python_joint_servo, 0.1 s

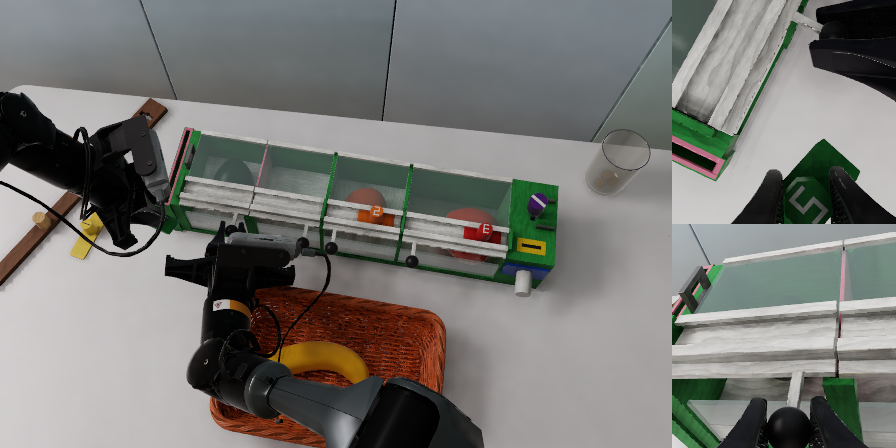R joints 70 143 -94 84 -51 -36, 370 152 94, 90 22 -38, 13 -96 -26, 18. L joints 5 105 -73 -25 61 77, 363 242 152, 6 -43 -90, -89 -43 15, 16. Camera 20 -35 939, 41 5 -91, 12 -99 0
right.servo_j([1.220, 2.500, -1.633, 1.470, -0.890, -0.631])
right.gripper.move(0.018)
left.servo_j([0.092, 1.838, -1.278, -0.442, 1.064, 1.339])
left.gripper.move(0.016)

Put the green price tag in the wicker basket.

right.servo_j([1.222, 2.506, -1.645, 1.481, -0.891, -0.668])
right.gripper.move(0.010)
left.servo_j([0.092, 1.838, -1.278, -0.442, 1.065, 1.339])
left.gripper.move(0.010)
